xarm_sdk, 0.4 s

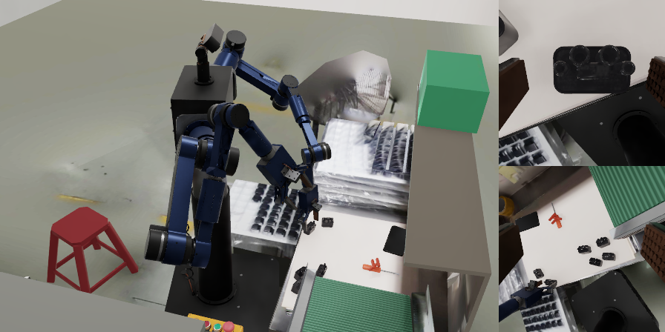R 293 -460 512, 55 8 -83, -53 -74 -42, 75. L 376 -31 34, 12 -9 -99, -60 -80 0, 75. Base. Camera 194 -1533 1352, -4 82 -56, 100 5 0
right.set_servo_cartesian([292.9, -459.8, 512.4, -153.5, -21.5, -45.8])
right.set_gripper_position(842)
left.set_servo_cartesian([376.0, -30.5, 33.7, -179.9, -8.8, -36.9])
left.set_gripper_position(840)
base.move(0.0, 0.0, 0.0)

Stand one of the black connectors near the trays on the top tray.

right.set_servo_cartesian([293.1, -459.7, 512.3, -153.4, -21.4, -45.8])
left.set_servo_cartesian([376.3, -30.9, 26.6, -179.9, -8.7, -36.8])
left.set_gripper_position(788)
base.move(-0.1, -0.1, 0.0)
